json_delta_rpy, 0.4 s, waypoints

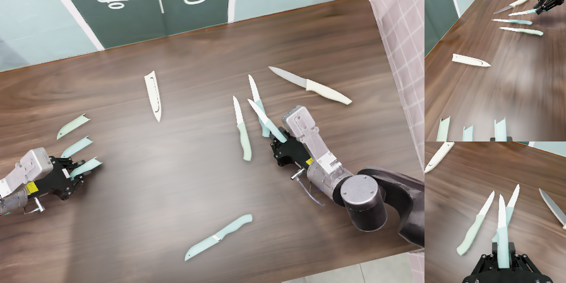R 378 -164 55, 65 28 -71, 40 -92 1, 17. L 406 255 49, 22 -67 -71, -95 -30 0, 17. Camera 260 9 951, 15 -4 -99, -23 -97 0

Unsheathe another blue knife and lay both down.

{"right": {"position": {"x": -4.3, "y": -30.0, "z": -14.6}, "rotation": {"roll": 0.5, "pitch": -0.1, "yaw": -20.3}, "grip": 0.00}, "left": {"position": {"x": 4.8, "y": 17.7, "z": -24.4}, "rotation": {"roll": 0.1, "pitch": 0.0, "yaw": 1.5}, "grip": 0.00}}
